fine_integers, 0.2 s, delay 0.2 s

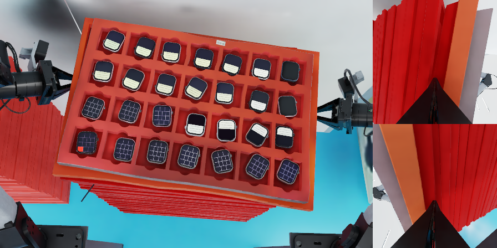R 330 -299 -91, 15 91 -39, -8 -39 -92, 0. L 378 278 -39, 32 -81 -50, 16 -47 87, 0. Camera -2 0 850, 30 1 -95, 3 -100 0
32991,-29922,-9074,-19688,1815,-951,0,37791,27764,-3935,20716,3647,2419,0

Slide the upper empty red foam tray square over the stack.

34463,-26764,-5704,-18079,2272,-907,0,36526,25925,-730,19093,3803,1822,0
